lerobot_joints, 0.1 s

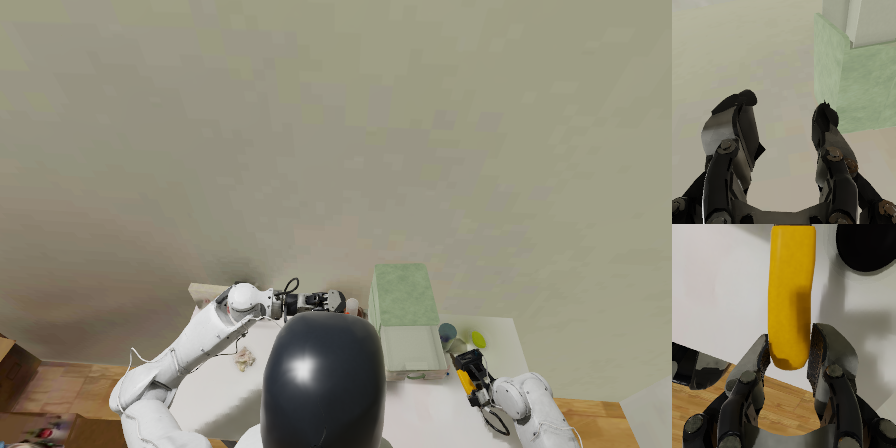R joints -144 -24 148 -124 -14 -11 73, 287 -429 119, 28 13 -95, 42 -91 0, 32. L joints 34 -48 -49 -111 124 -24 39, 395 -23 387, 9 -99 -13, 10 14 -99, 42. Camera -76 -33 1198, 69 4 -72, 6 -100 1
{"right_j1.pos": -144.2, "right_j2.pos": -24.2, "right_j3.pos": 148.2, "right_j4.pos": -123.8, "right_j5.pos": -14.2, "right_j6.pos": -11.2, "right_j7.pos": 73.1, "right_grip.pos": 27, "left_j1.pos": 34.1, "left_j2.pos": -47.7, "left_j3.pos": -48.9, "left_j4.pos": -110.7, "left_j5.pos": 124.4, "left_j6.pos": -24.0, "left_j7.pos": 38.7, "left_grip.pos": 35}

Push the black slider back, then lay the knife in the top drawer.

{"right_j1.pos": -145.0, "right_j2.pos": -19.1, "right_j3.pos": 152.1, "right_j4.pos": -121.1, "right_j5.pos": -9.9, "right_j6.pos": -10.4, "right_j7.pos": 74.4, "right_grip.pos": 0, "left_j1.pos": 34.1, "left_j2.pos": -47.7, "left_j3.pos": -48.9, "left_j4.pos": -110.7, "left_j5.pos": 124.4, "left_j6.pos": -24.0, "left_j7.pos": 38.7, "left_grip.pos": 35}
